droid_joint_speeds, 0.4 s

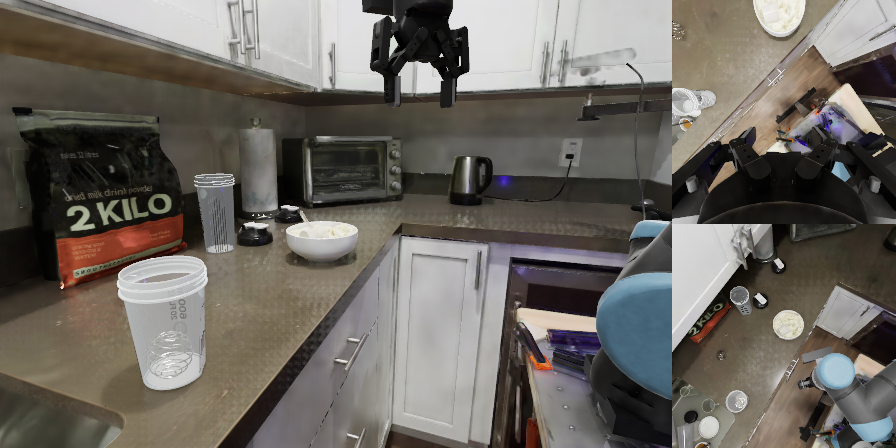R joints -204 -115 104 -77 -91 19, 323 -1 321, -4 0 -100, -68 -73 3, 85. Camera 246 527 276, 35 -91 -23, -93 -36 0

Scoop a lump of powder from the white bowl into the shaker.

[-0.07, 0.27, -0.08, -0.17, 0.01, -0.17, 0.12]
